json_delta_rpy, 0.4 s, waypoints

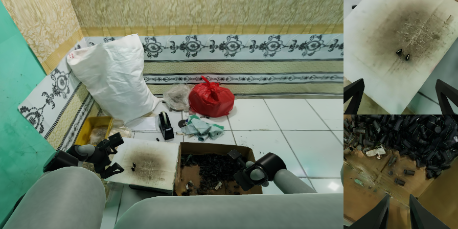R 358 -221 119, 22 6 -97, 50 -87 6, 25. L 407 278 212, 25 -48 -84, -88 -47 1, 89. Base. Camera 62 60 818, 70 0 -71, -1 -100 -1

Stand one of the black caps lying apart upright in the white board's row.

{"right": {"position": {"x": 1.3, "y": 2.4, "z": -12.7}, "rotation": {"roll": -2.1, "pitch": 3.7, "yaw": 15.5}, "grip": 0.29}, "left": {"position": {"x": 0.0, "y": 0.1, "z": -0.1}}}
